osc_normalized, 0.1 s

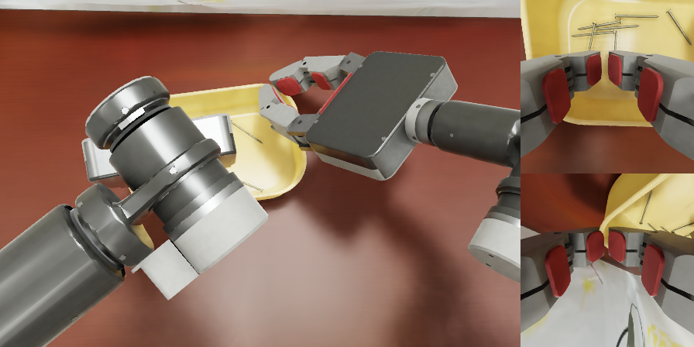R 633 54 58, 47 52 -71, -74 67 0, 9. L 529 188 21, 18 2 -98, 12 -99 0, 17. Camera 313 112 769, 27 -5 -96, -6 -100 3

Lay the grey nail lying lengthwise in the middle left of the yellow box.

[0.000, 0.000, 0.000, 0.000, 0.000, 0.000, 0.82, 0.000, 0.000, -0.016, 0.000, 0.000, 0.000, 0.69]
